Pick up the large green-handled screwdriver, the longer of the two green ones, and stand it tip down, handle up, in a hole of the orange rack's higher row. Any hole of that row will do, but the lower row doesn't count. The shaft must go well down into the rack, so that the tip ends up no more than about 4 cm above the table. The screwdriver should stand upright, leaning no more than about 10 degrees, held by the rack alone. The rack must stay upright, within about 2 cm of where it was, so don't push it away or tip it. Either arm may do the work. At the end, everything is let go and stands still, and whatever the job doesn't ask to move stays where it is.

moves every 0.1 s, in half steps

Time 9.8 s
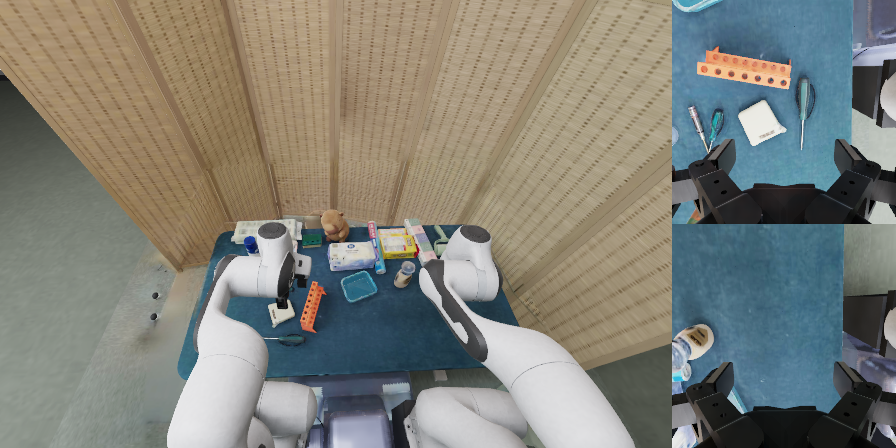C551 R589715352502600498499498400085e586628235 L464716352498600496495496400085e461628237

L498518496498500500469
L496538494496500500469
L493576486492500500472
L489608479488500499481
L485640471484498499490
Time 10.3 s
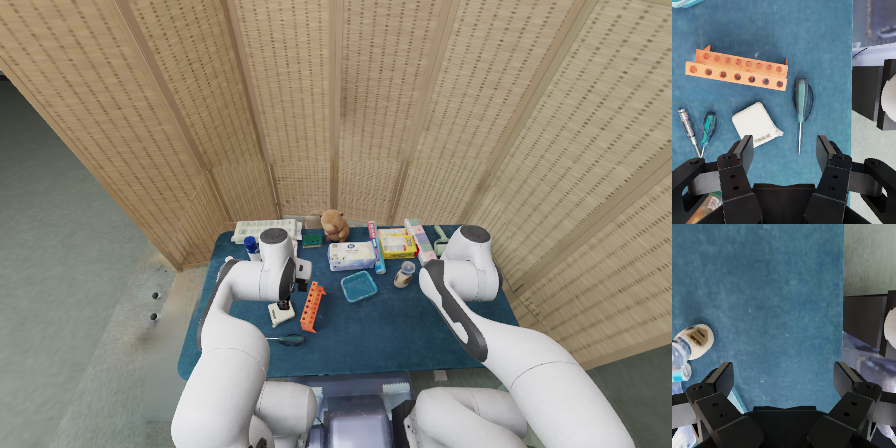C551 R589715352502600498499498400085e586628235 L464725350498600493496493400054e461627240

L479658469482498499500
L476668467480498499500
L474670465478500499500
L474658467482502499500
L473646469488502501500
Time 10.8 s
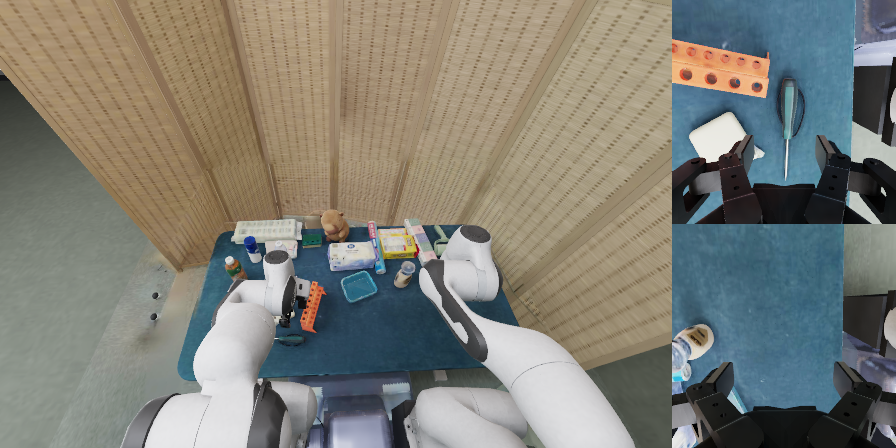C551 R589715352502600498499498400085e586628235 L462753345499599483497483401054e461622257

L477622475492502502500
L479602477
L483574483
L483552487
L484532491
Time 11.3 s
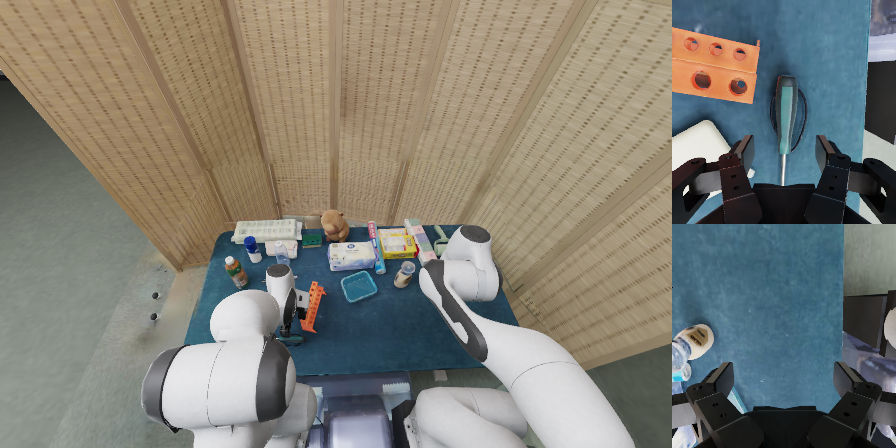C551 R589715352502600498499498400085e586628235 L460768342499598481498481402054e461620273

L486518493
L488512493
L488508493
L488508493
L488508493
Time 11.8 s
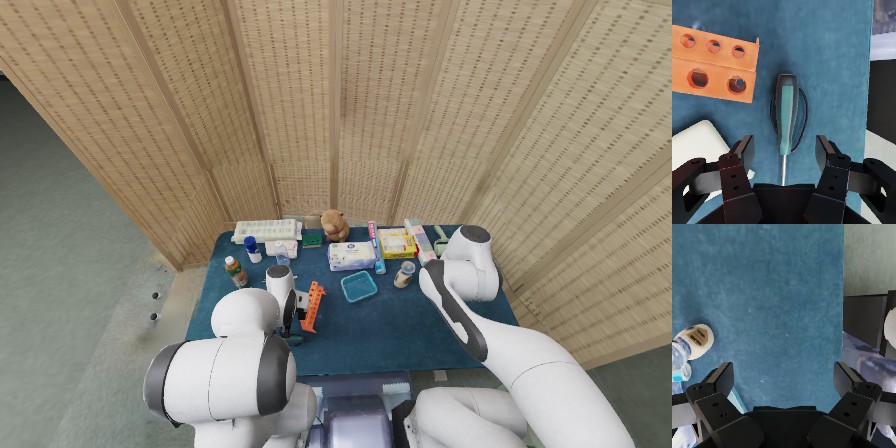C551 R589715352502600498499498400085e586628235 L460769342498598481497481402054e461620274

L490508494
L492506494
L496504496
hold
hold
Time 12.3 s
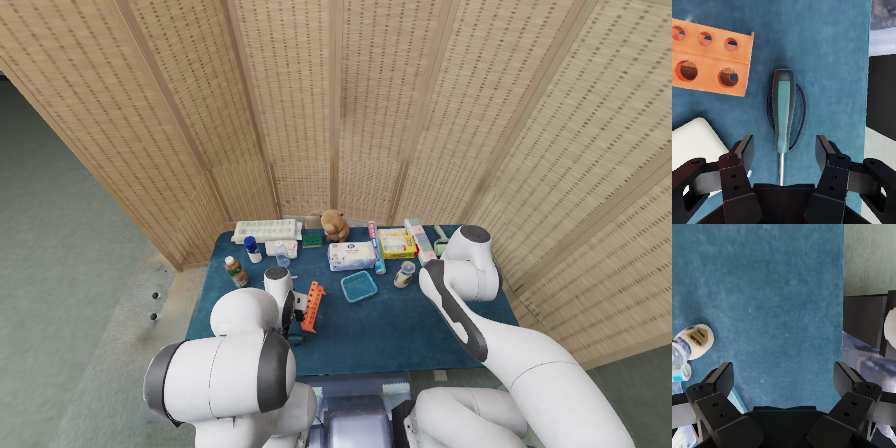C551 R589715352502600498499498400085e586628235 L458770341498598480497480402054e461620275

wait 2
L500514498500500500494
L500528496502500500494
L500554490504500500500
L499576484504500498500
L499582482504500498500
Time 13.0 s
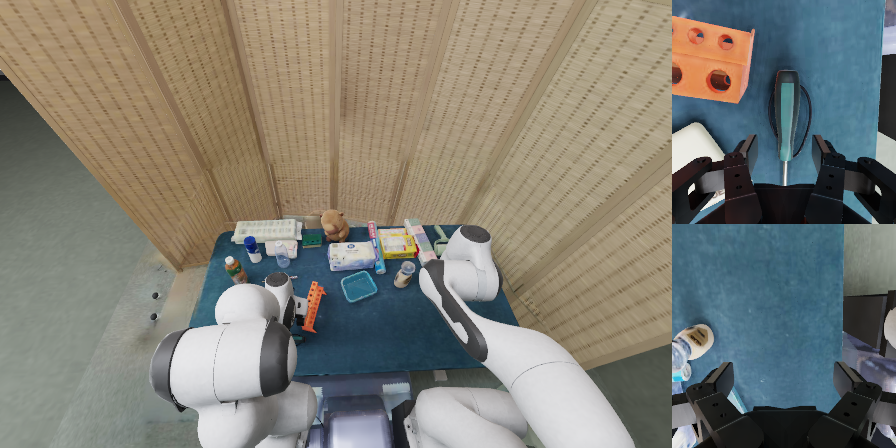C551 R589715352502600498499498400085e586628235 L459776340498599484496484401048e461621281

L499578484504500500500
L498562490
L498548494
L498532500500498500492
L498522502500498500492
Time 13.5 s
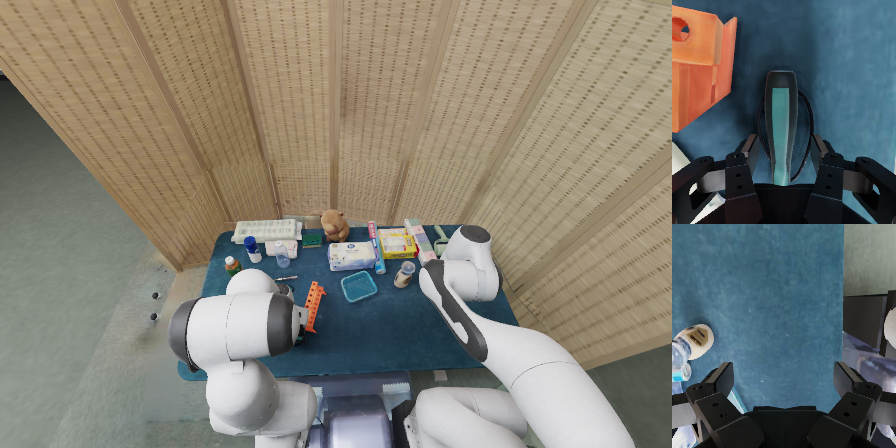C551 R589715352502600498499498400085e586628235 L458786337499599486495486401043e460623295

L498512504500498500494
L498506506
L500502508
L500500508
L500500508
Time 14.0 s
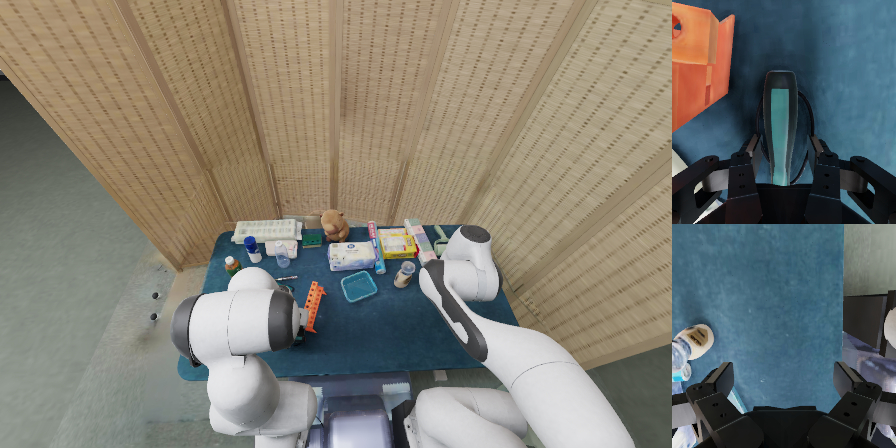C551 R589715352502600498499498400085e586628235 L458787337499599486495486401040e460624297

L500500508
L500500506
hold
hold
hold
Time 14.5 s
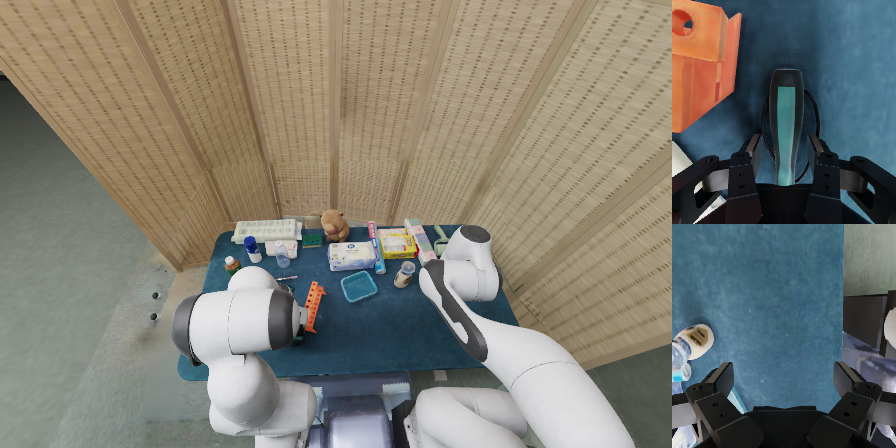C551 R589715352502600498499498400085e586628235 L458787338499599486495486401040e460624297

hold
hold
hold
hold
L500500498500498500460
L500500498500498500460
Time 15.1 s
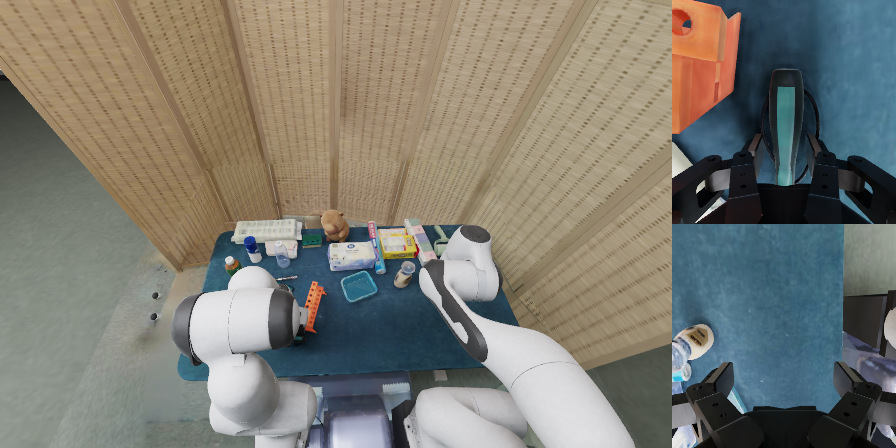C551 R589715352502600498499498400085e586628235 L458787338499599486495486401032e460624298

L500500498500498500463
L502500498500498500472
L502500498500500500478
L502500498500500500478
L502500498500500500478
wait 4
L500486498498500500490
L500472500
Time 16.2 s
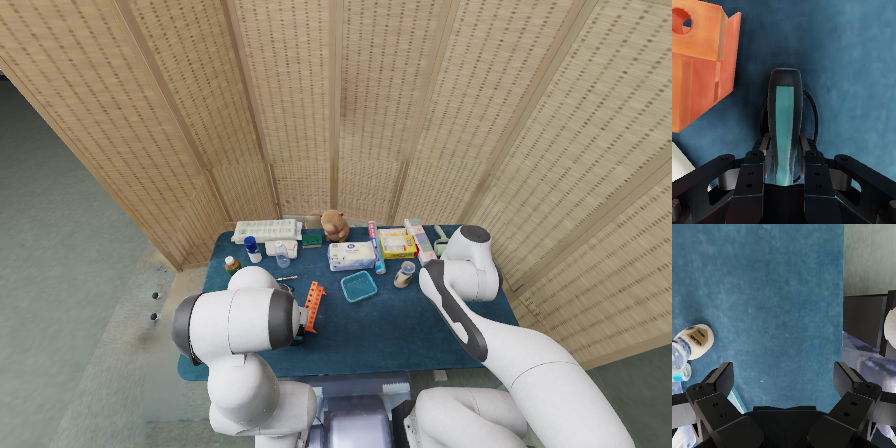C551 R589715352502600498499498400085e586628235 L458787338499599485496485401022e460624296

L502438502490500500490
L502406510484500501490
L509368518490500502490
L519340527496500500490
L539330524
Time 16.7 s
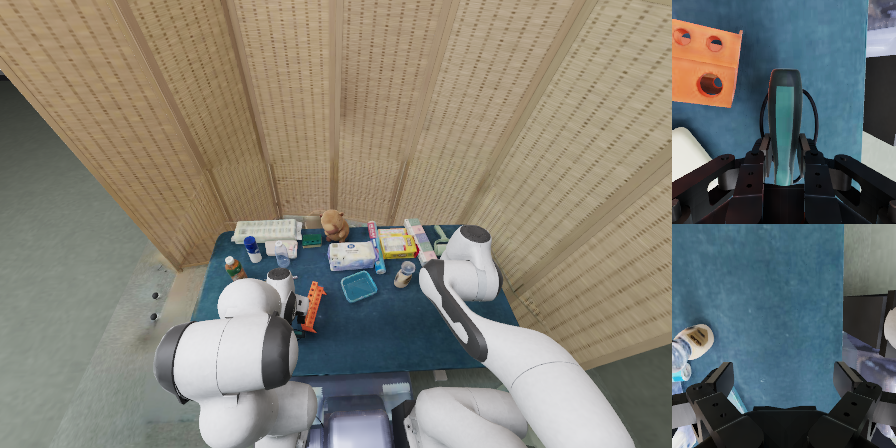C551 R589715352502600498499498400085e586628235 L460771339499597475497475403022e461621280

L557332519
L590358512506498500490
L614384509506496500490
L632444500506496502490
L638494495
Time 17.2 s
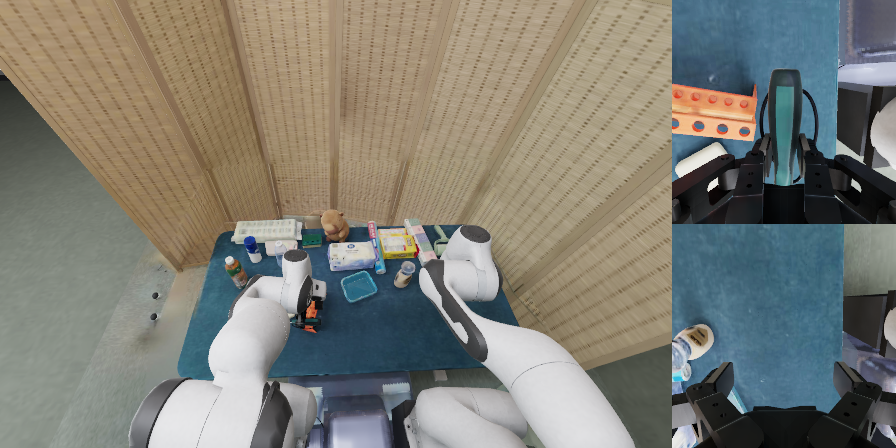C551 R589715352502600498499498400085e586628235 L478750341499597477499477403022e462621259

L623552486500496500490
L605594487
L577630490
L555654489
L534650492504496500490
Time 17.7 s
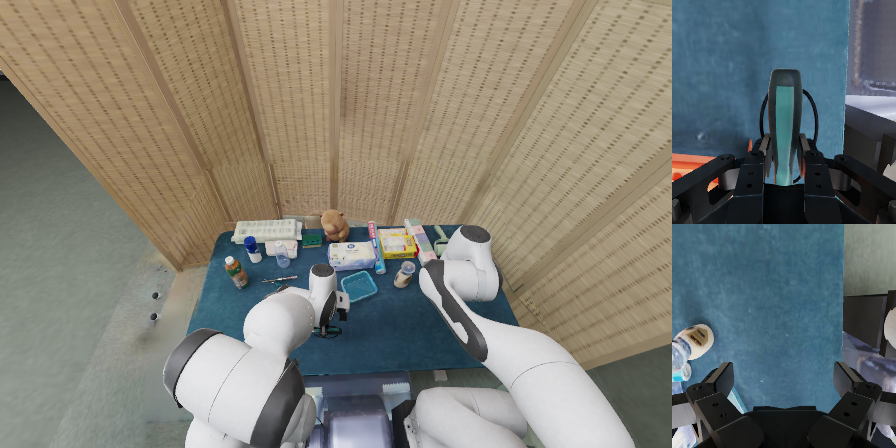C551 R589715352502600498499498400085e586628235 L495767338499598478500478402022e467621274

L522636495512498501490
L514608499514498499490
L508584500514500499490
L504556504512500499490
L502538506510502500490
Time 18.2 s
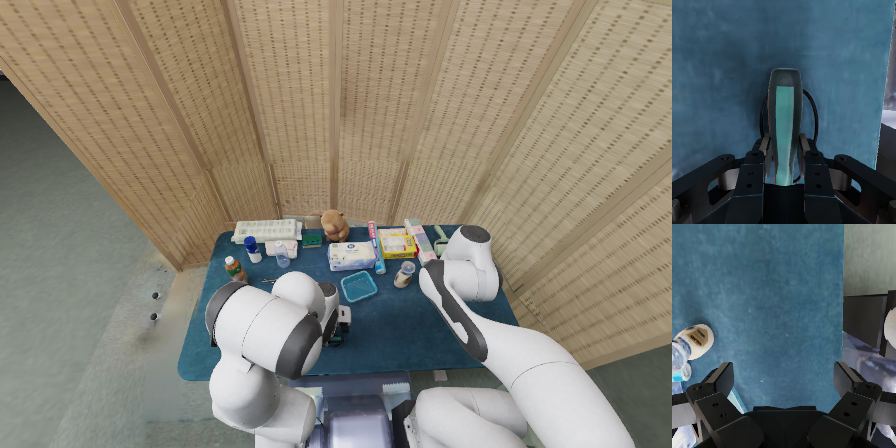C551 R589715352502600498499498400085e586628235 L497785336500598483502483402022e472624295

L502522508508502500490
L502512508506502500490
L500506510506504500520
L499502512506504500520
L499500512506504500520
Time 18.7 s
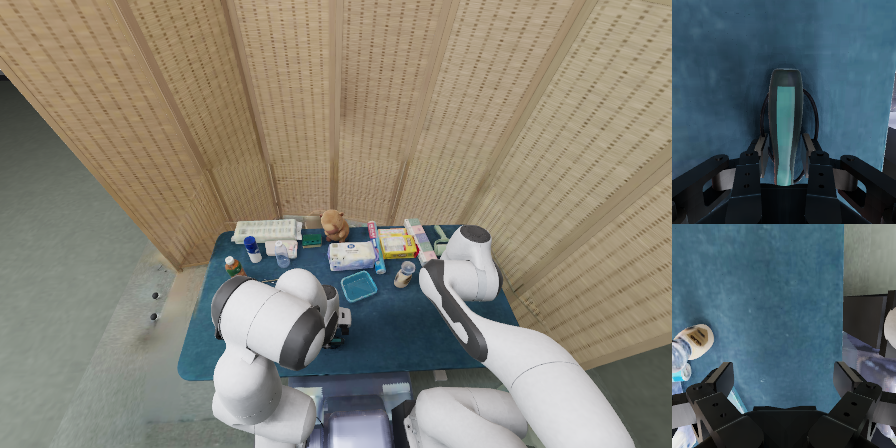C551 R589715352502600498499498400085e586628235 L497787336500599483502483401033e473625298

L499500512506502500513
L500500510506502500505
L500500508
L498502504
hold
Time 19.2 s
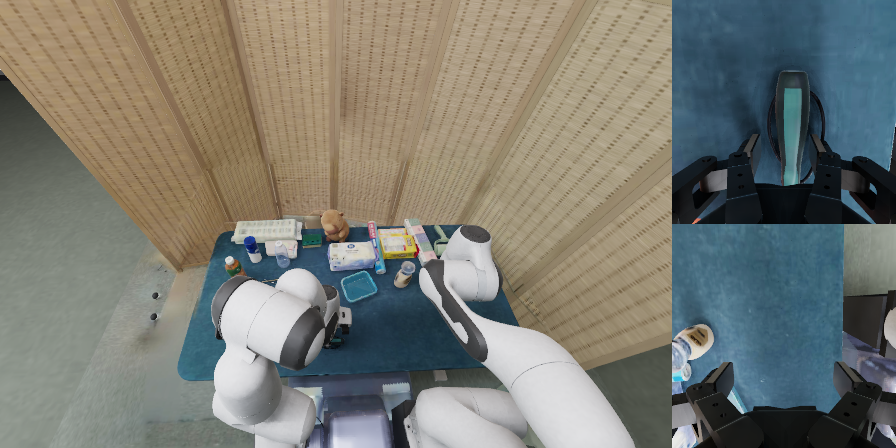C551 R589715352502600498499498400085e586628235 L497787337499599486501486401042e473625299

L496502498
hold
hold
hold
L504498500502502510500
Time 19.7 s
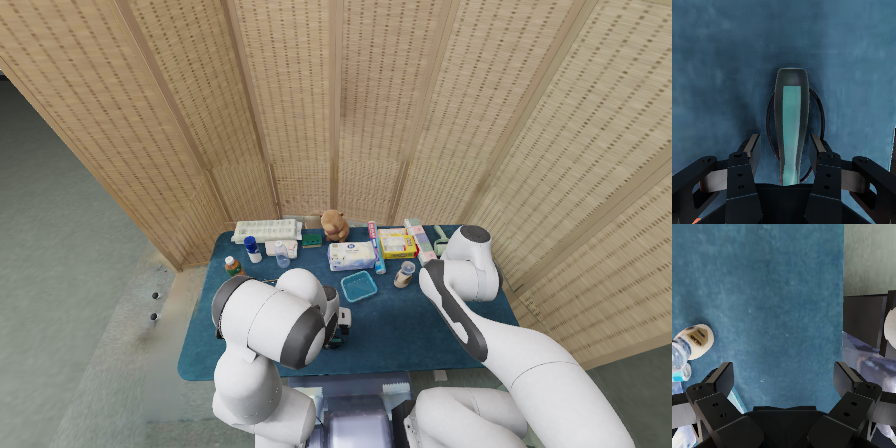C551 R589715352502600498499498400085e586628235 L497787337499599486501486401042e473625299

L508494502501504520500
L514492501506504538500
L520490503507504552500
L524488507513504563500
L527490513519502567500
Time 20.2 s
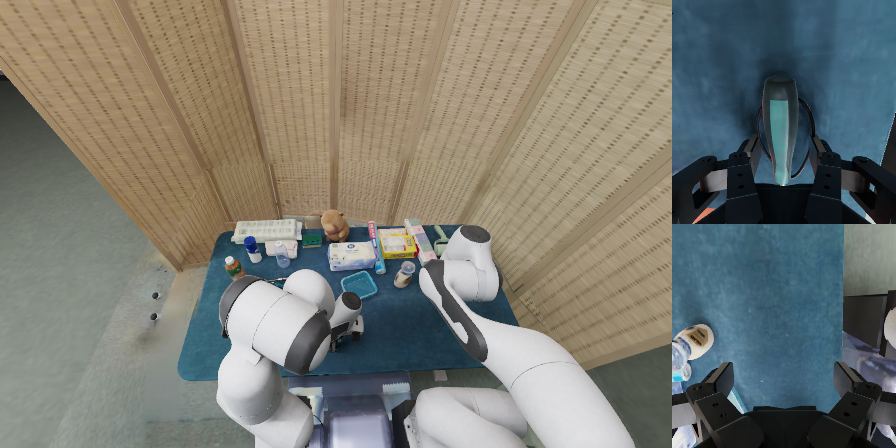C551 R589715352502600498499498400085e586628235 L499786335473596492500491400042e478626298

L529496515519502569500
L525502517515500571500
L523506517509498565500
L523510517505498560500
L519512517502498548500
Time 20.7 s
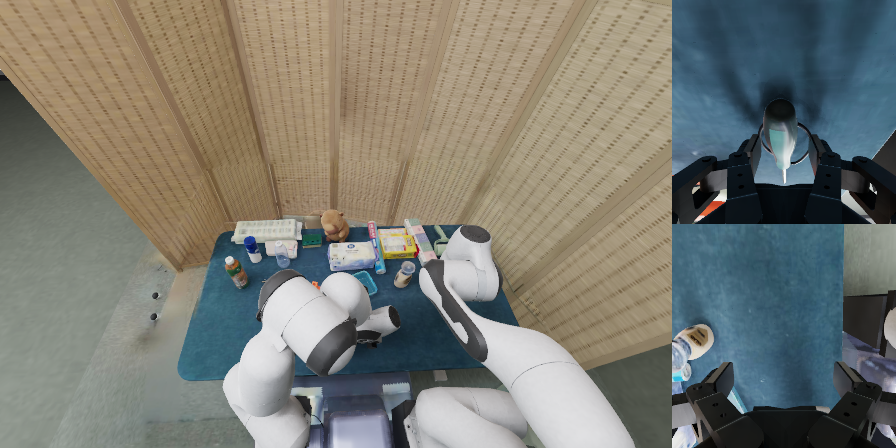C551 R589715352502600498499498400085e586628235 L502785335438579500500500400042e491632302

L517512515500498540500
L511508515499498528500
L509502512499496520500
L508496510499498514500
L506496508500496508500
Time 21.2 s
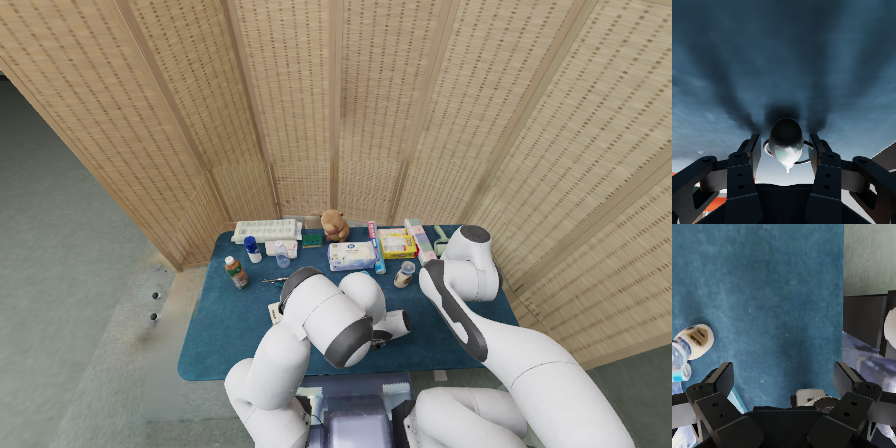C551 R589715352502600498499498400085e586628235 L504787336428569500500501400042e499638306

L506496506498498506500
L506496506
L506496504
L506496504
L504496500
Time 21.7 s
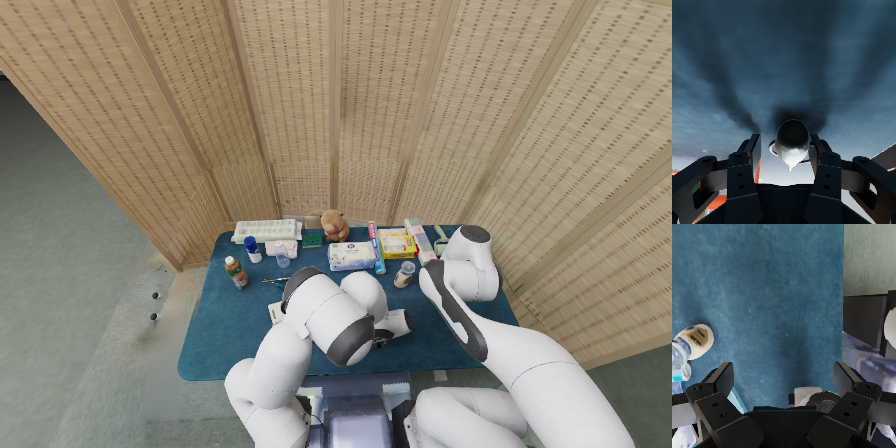C551 R589715352502600498499498400085e586628235 L504787337426568500500501400042e500639307

L502498498
L500498496
L498498496
L498498496
L498498496
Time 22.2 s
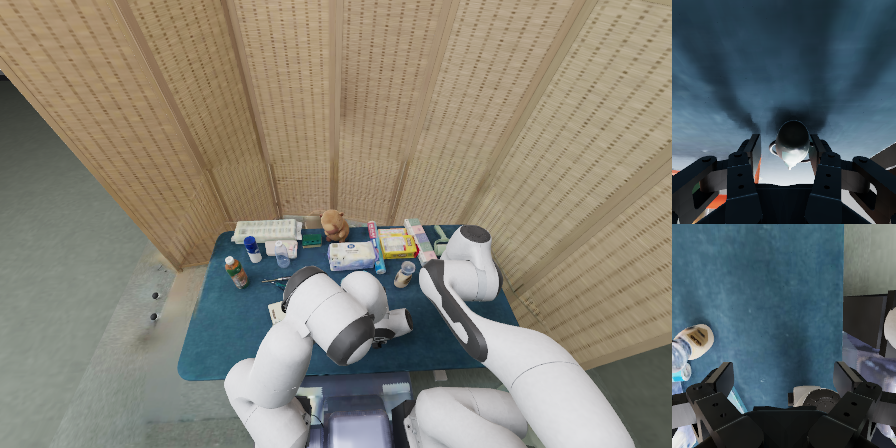C551 R589715352502600498499498400085e586628235 L504787337426567500501500400042e500639308

L498498496
hold
hold
hold
hold
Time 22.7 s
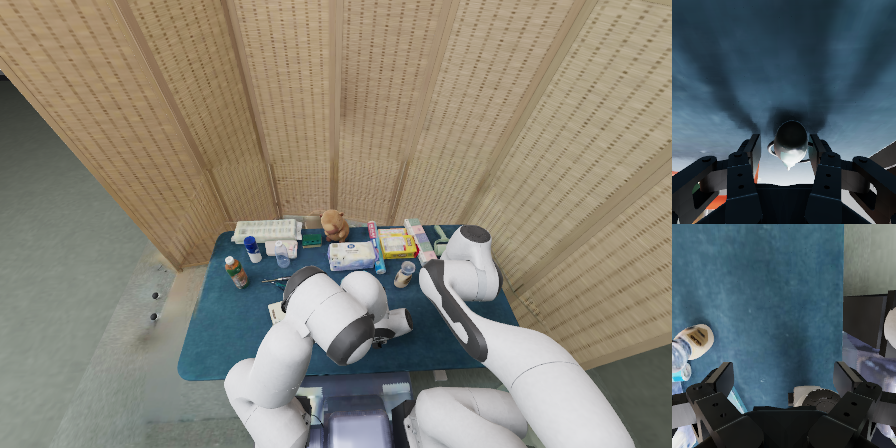C551 R589715352502600498499498400085e586628235 L504787337426567499501500400042e500639308

L498498494500498500494
L499498488500498500494
L499498488502498500460
L498498490502500500464
L498498492502500500467
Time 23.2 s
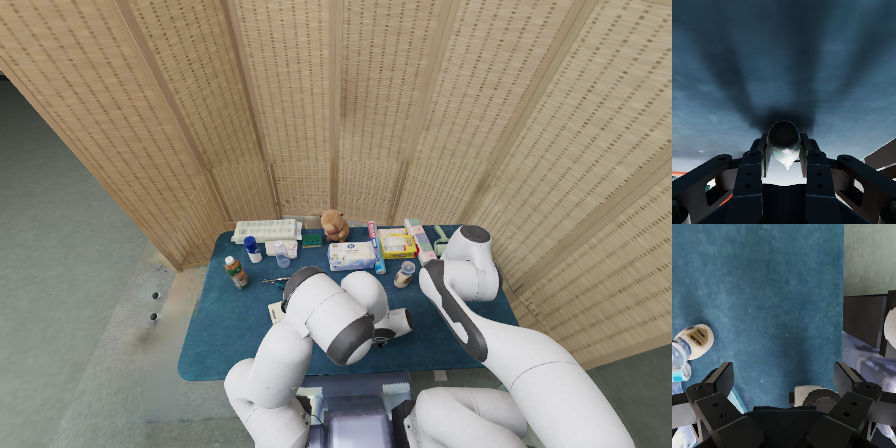C551 R589715352502600498499498400085e586628235 L505786336426567498501499400025e500639308

L496500492502500500475
L496500494502498500475
L496500494502498498475
L496500494
L496500494
L498500496
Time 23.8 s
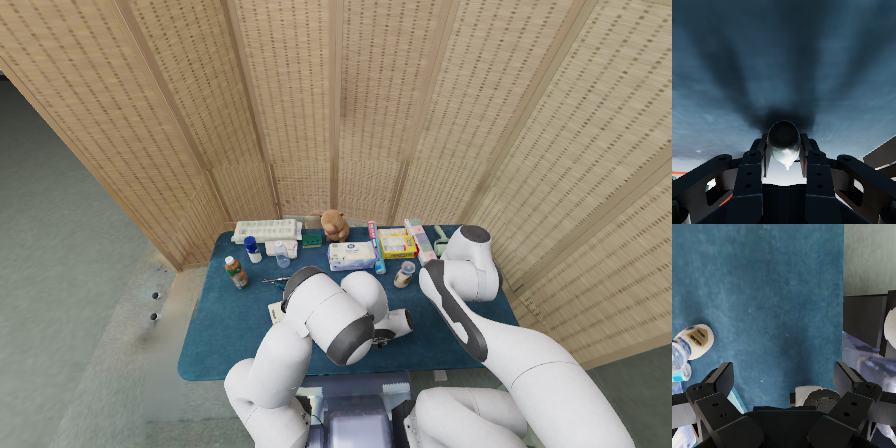C551 R589715352502600498499498400085e586628235 L504786336426567498502499400025e500639308

hold
L502482500
L502466502
L500428506
L498396510
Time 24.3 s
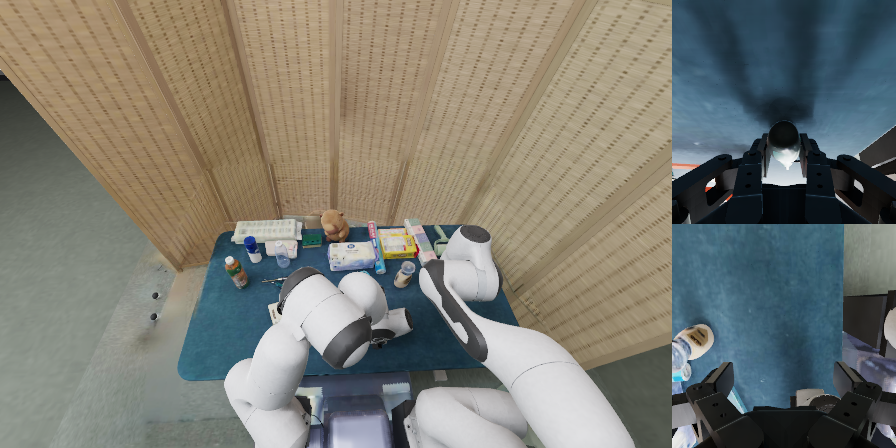C551 R589715352502600498499498400085e586628235 L504783335427568498504500400025e496636304

L491354518497506486490
L487326525493510472490
L474308533490514455490
L462300538491516445490
L452304542491518439490
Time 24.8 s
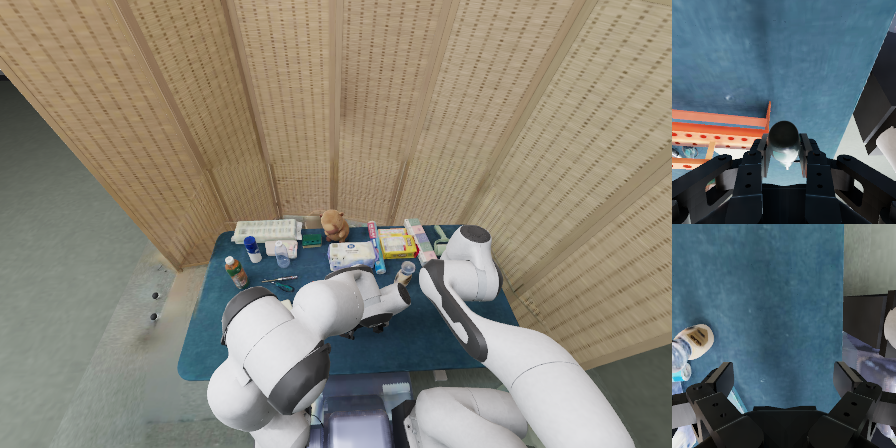C551 R589715352502600498499498400085e586628235 L504755341442581497499495400025e475623284

L448316542491518435490
L450334544491518435490
L452348546489520435490
L454364550489520435490
L453376552489520437490
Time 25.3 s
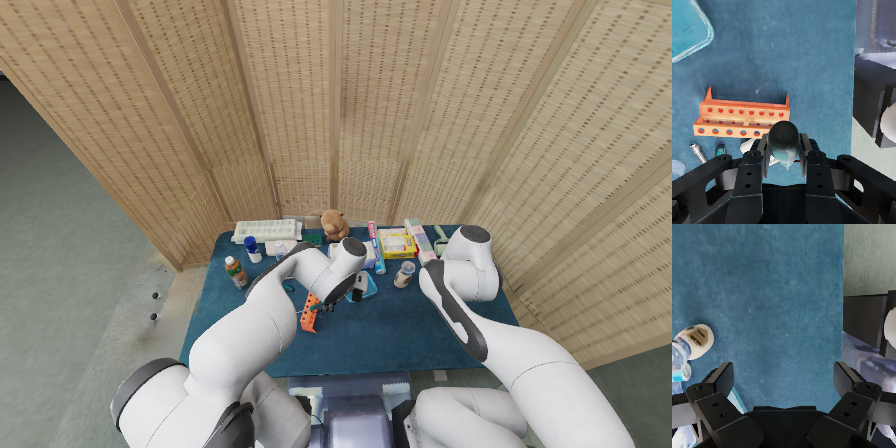C551 R589715352502600498499498400085e586628235 L496726351480598495488493401025e448622259

L455390556489520439490
L457400562487520439490
L459416564487520441490
L459428568487520441490
L461446566487520441490
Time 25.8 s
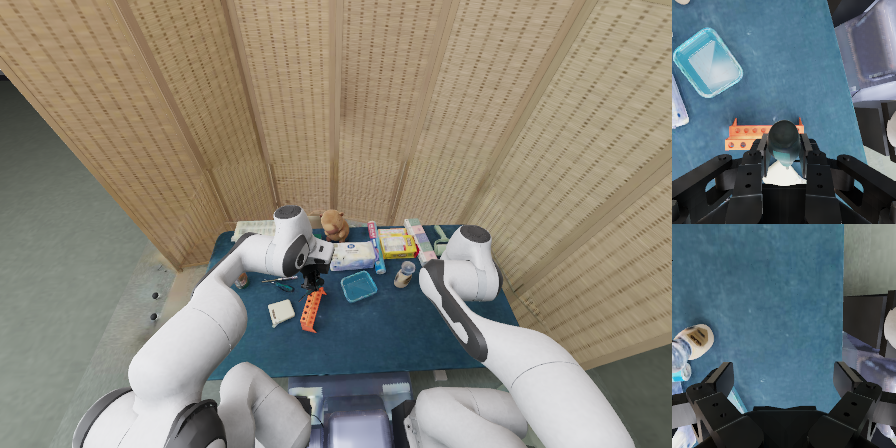C551 R589715352502600498499498400085e586628235 L488710360521597489477494403025e438625255

L465460566487520441490
L469480567487522443490
L471494567489522443490
L471516565490520455490
L471530563492516466490
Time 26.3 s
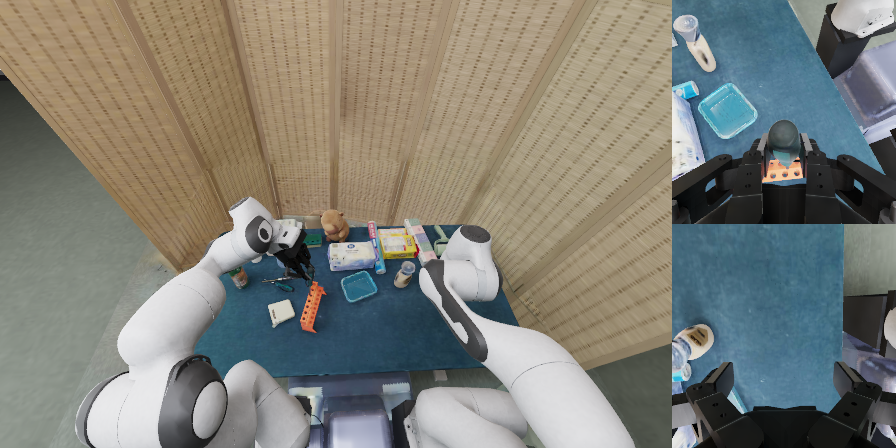C551 R589715352502600498499498400085e586628235 L482708368556581481468499405025e437624265

L475546555495514482490
L480556549496512494490
L484548539498510500490
L488538531500508504490
L489520525502506504490
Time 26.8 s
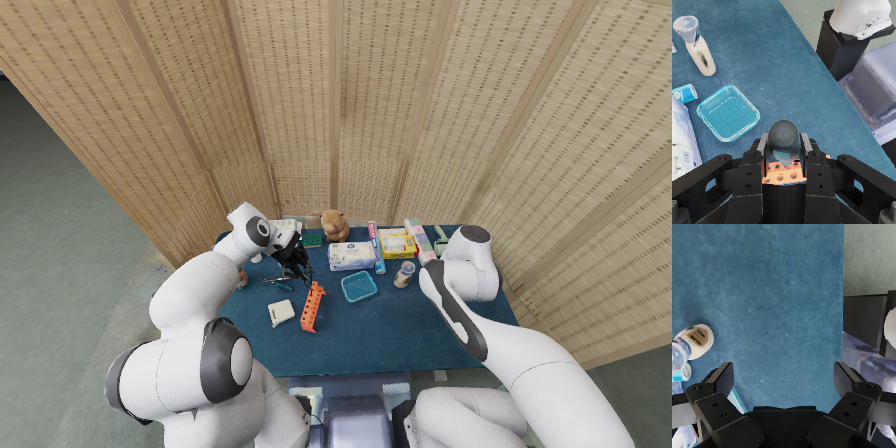C551 R589715352502600498499498400085e586628235 L480718373560576476465499406025e443622277

L489506523502506504490
L489498523504504502490
L489494521504504502490
L491494522
L491496520
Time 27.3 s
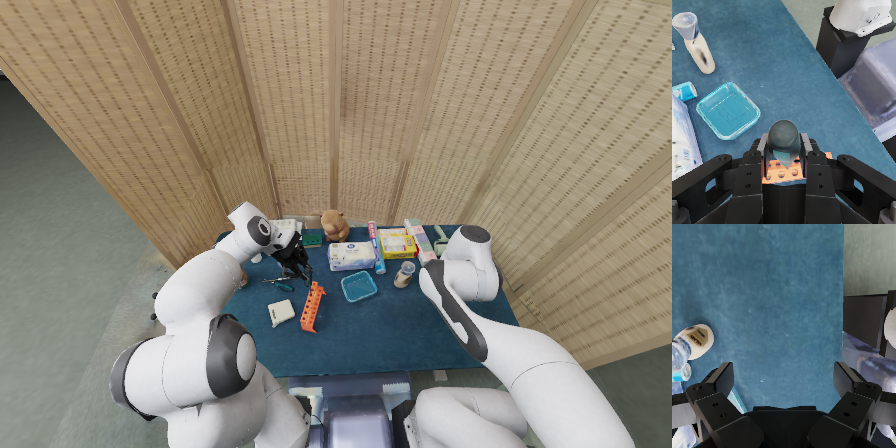C551 R589715352502600498499498400085e586628235 L480719374560577477464499407025e445622278

L493496518
L496498510
L498500504
hold
hold
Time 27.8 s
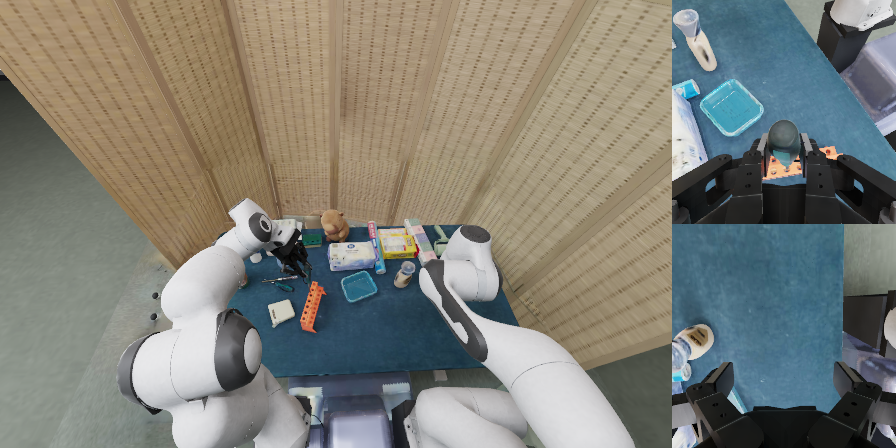C551 R589715352502600498499498400085e586628235 L479718376558578476463500407025e446622281

L500498496
L500498496
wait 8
L500506498502500498490
L500514498504500498490
L500528498
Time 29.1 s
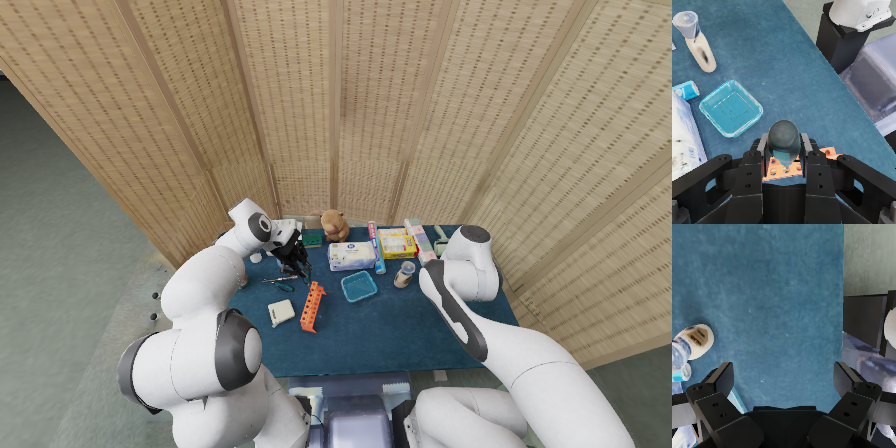C551 R589715352502600498499498400085e586628235 L479718376559577476462500407025e446622281

L500538498
L500536500
L500530504
L500524506
L498520508
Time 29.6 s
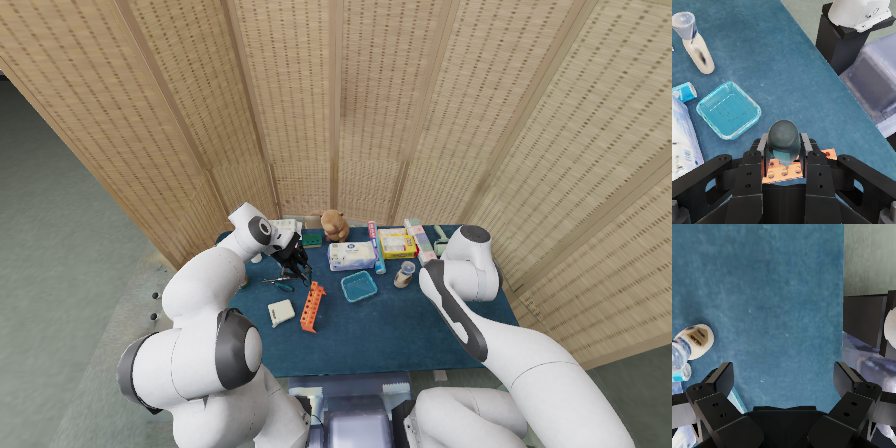C551 R589715352502600498499498400085e586628235 L479721374560576476462501408025e446622281

L498518510
L498518508
L500516506
L500512504
L500506502
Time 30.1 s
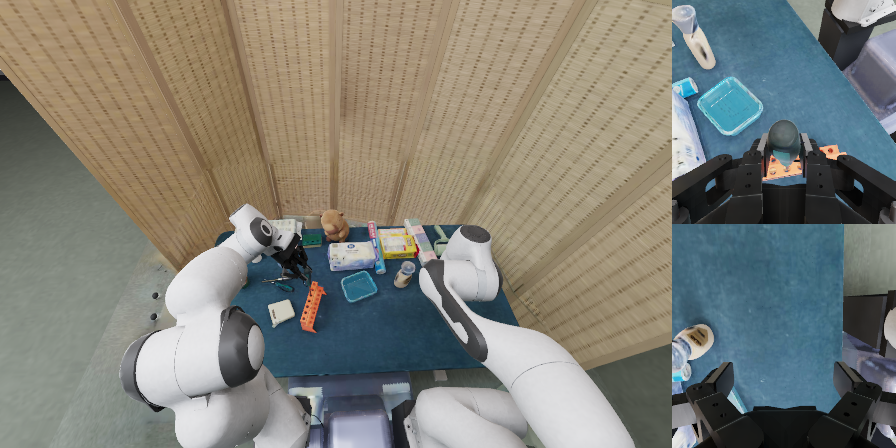C551 R589715352502600498499498400085e586628235 L479723375559578477463501407025e447622282

hold
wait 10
L500504502
L500510502
L500512502
L500518500
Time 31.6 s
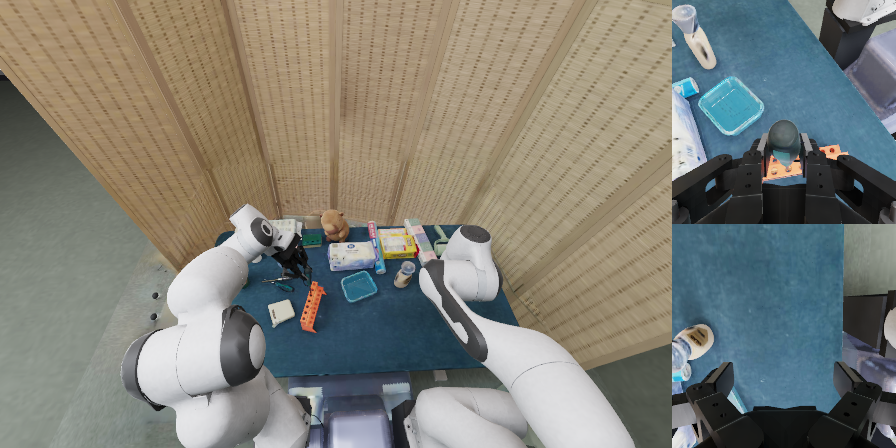C551 R589715352502600498499498400085e586628235 L479723376559577478463502407025e448622282

L498524500
L498526500
L496530498
L496532498
L496530498
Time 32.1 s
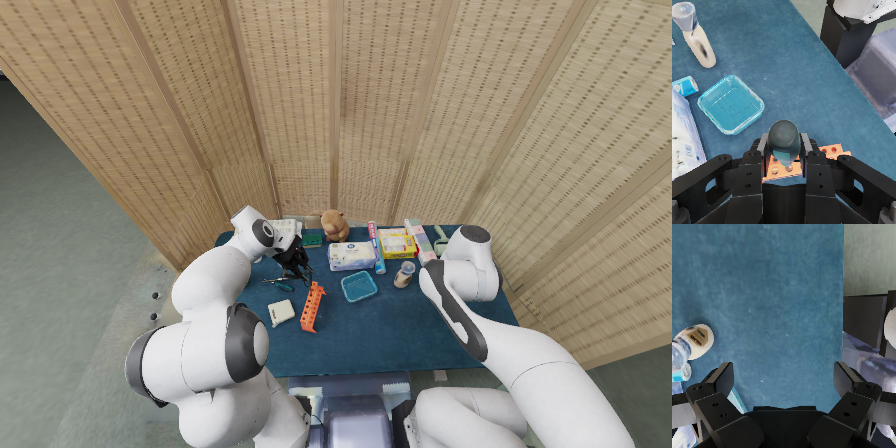C551 R589715352502600498499498400085e586628235 L480726376559577478463502407025e449622283

L496530498
L496532498
L496530498
L496530498
L496530496
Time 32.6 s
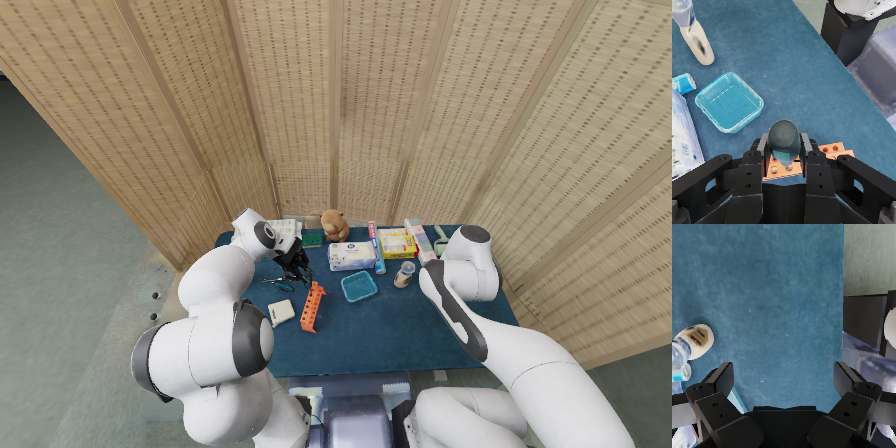C551 R589715352502600498499498400085e586628235 L480729376559577478463502407025e450622285

L496528496
L496524496
L496520496
L496516498
L496514498
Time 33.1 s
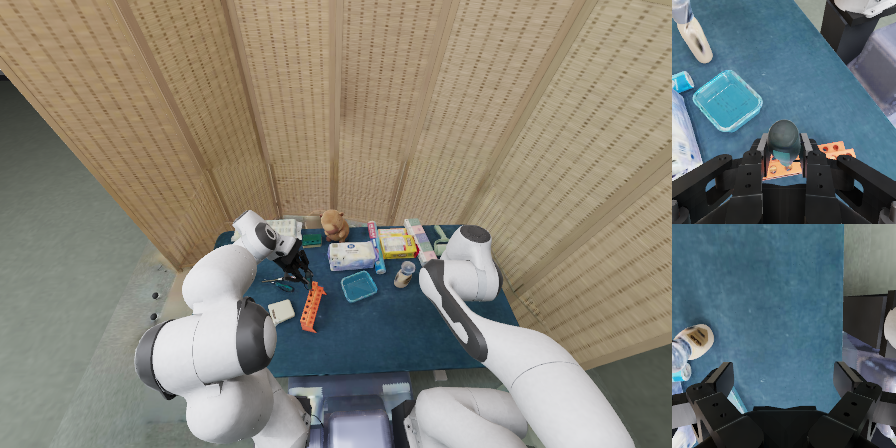C551 R589715352502600498499498400085e586628235 L480730376559578478462502407025e451622286

L496512498
L496512498
L496512498
L498510498
L498506498
hold
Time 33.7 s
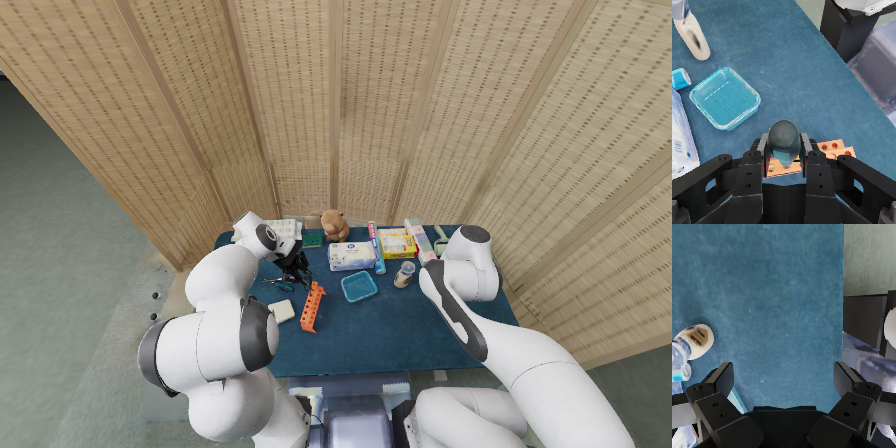C551 R589715352502600498499498400085e586628235 L479732375559578477462501407025e452622287

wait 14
L502504500
L502510500
L502510500
L500516500
L500522500
L500526500
